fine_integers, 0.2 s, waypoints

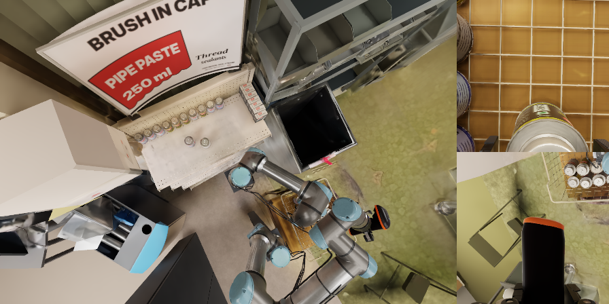R 363 -174 519, 45 -59 -67, 35 81 -48, 40. L 390 -233 -316, -8 -7 -99, -99 11 7, 83. Camera -73 251 1365, 6 14 -99, 90 -44 -1
36347,-17403,51874,2690,24378,-7899,3958,38979,-23253,-31589,20307,-22578,-4,8292

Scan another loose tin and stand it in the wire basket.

36354,-17405,51862,2692,24378,-7901,36,39389,-22986,-26770,20301,-22577,-17,8760
